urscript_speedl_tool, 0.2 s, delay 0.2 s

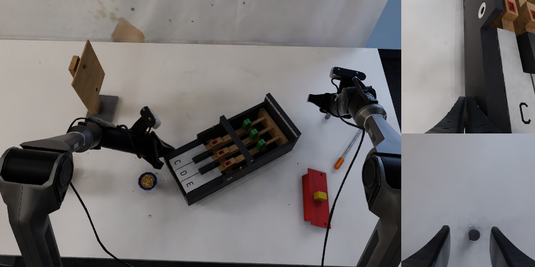R 380 811 507, 14 88 46, 96 0 -30, 35. L -85 828 375, 75 66 8, 41 -37 -83, 0. Camera 875, 0 89 46, 100 0 0

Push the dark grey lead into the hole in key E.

speedl(in_tool([-0.011, -0.003, 0.024, 0.00, 0.00, 0.00]), a=5) # right
rq_move(168) # right
speedl(in_tool([0.076, 0.037, -0.063, 0.01, -0.03, 0.00]), a=5) # left
rq_move(255) # left
